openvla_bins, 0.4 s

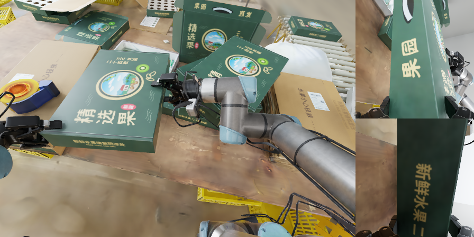R -72 -97 595, -90 -5 44, -33 -57 -75, 76. L -337 39 479, 84 -4 54, 46 -50 -74, 81. Camera 767, 8 -58 -81

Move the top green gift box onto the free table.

119 139 141 128 128 127 117 120 140 141 128 128 125 116
